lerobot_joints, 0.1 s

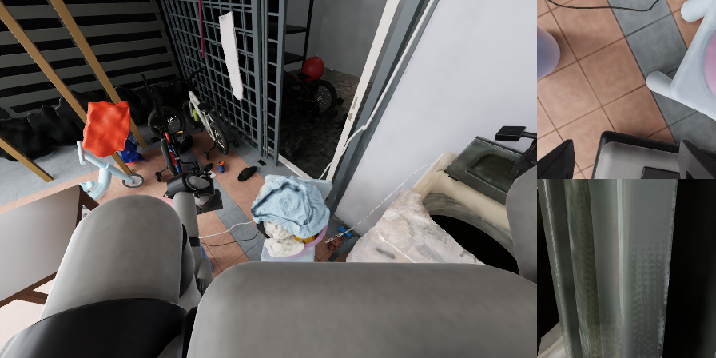R joints -28 80 -14 -72 -4 23 -64, 457 -688 996, 23 -26 -94, 60 -72 35, 87. L joints 9 8 17 -116 34 89 20, 467 278 762, 32 -2 -95, 23 -97 10, 53. Torso joints 626. Base. Camera 62 59 1355, 69 0 -73, 1 -100 0
{"right_j1.pos": -28.4, "right_j2.pos": 79.8, "right_j3.pos": -13.8, "right_j4.pos": -71.6, "right_j5.pos": -4.0, "right_j6.pos": 23.5, "right_j7.pos": -64.0, "right_grip.pos": 97, "left_j1.pos": 9.3, "left_j2.pos": 7.8, "left_j3.pos": 17.2, "left_j4.pos": -116.4, "left_j5.pos": 33.6, "left_j6.pos": 89.4, "left_j7.pos": 19.5, "left_grip.pos": 58, "t1.pos": 625.8, "forward.pos": 0.0, "left.pos": 0.0, "turn_left.pos": 0.0}

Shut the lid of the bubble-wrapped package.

{"right_j1.pos": -26.9, "right_j2.pos": 89.6, "right_j3.pos": -19.6, "right_j4.pos": -80.9, "right_j5.pos": 8.1, "right_j6.pos": 26.6, "right_j7.pos": -56.4, "right_grip.pos": 84, "left_j1.pos": 9.3, "left_j2.pos": 7.8, "left_j3.pos": 17.2, "left_j4.pos": -116.4, "left_j5.pos": 33.6, "left_j6.pos": 89.4, "left_j7.pos": 19.5, "left_grip.pos": 59, "t1.pos": 625.8, "forward.pos": 0.0, "left.pos": -0.1, "turn_left.pos": 0.0}
